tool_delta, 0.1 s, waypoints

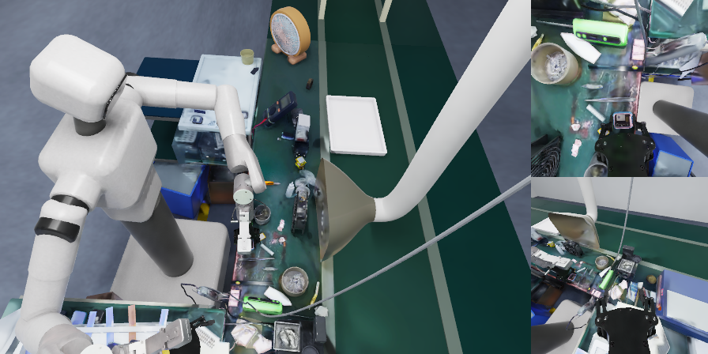R -124 826 104, 77 58 25, 31 0 -95, 70. L -63 1065 441, 1 95 -31, -100 0 -6, 43. Camera 1099, 0 83 56, 100 0 0

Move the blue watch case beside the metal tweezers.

L500500513500499501489
